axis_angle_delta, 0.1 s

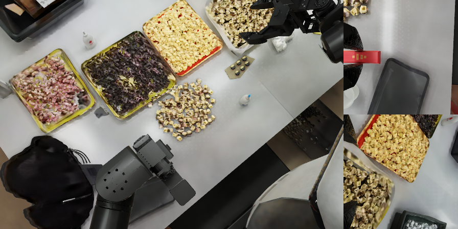R 458 -319 120, 66 28 -70, 46 -89 7, 89. L 293 151 59, 0 0 -100, -2 100 0, 21. Camera 228 150 961, 16 -13 -98, -63 -78 0

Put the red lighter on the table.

right position: -0.8 0.9 -0.2; rotation: -0.48 0.38 0.79 5.4; gripper: 8.4
left position: 1.0 -1.0 -0.8; rotation: 0.01 -0.02 -1.00 0.8; gripper: 1.0
